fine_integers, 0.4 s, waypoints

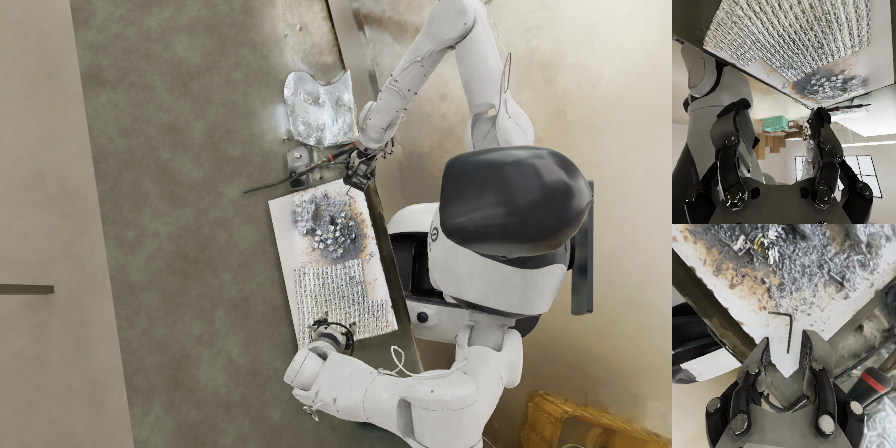R 323 -190 47, 21 58 -78, 94 -34 0, 34. L 324 230 217, -15 -39 -91, 93 -38 1, 63. Camera 326 157 1356, 3 -16 -99, -99 -12 -1
32298,-19046,4740,-21769,-15225,-7561,3418,32385,22960,21744,23661,15870,-5181,6334

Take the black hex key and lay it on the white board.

32126,-19412,7418,-21782,-15223,-7559,3532,32356,22967,21727,23645,15865,-5200,6348
